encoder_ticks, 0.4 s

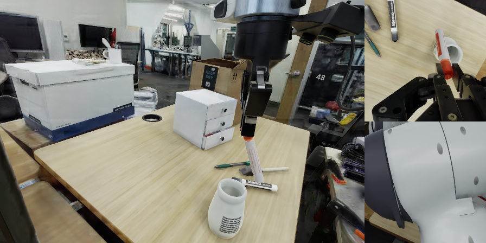R joints -3 -9 38 -137 10 126 10, 369 272 216, -10 0 -100, -33 94 3, 18. Camera 323 600 345, 44 -81 -39, -85 -51 10
2010,1947,2482,485,2167,3485,2159,18

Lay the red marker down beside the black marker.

2019,2412,2433,854,1964,3123,2257,0
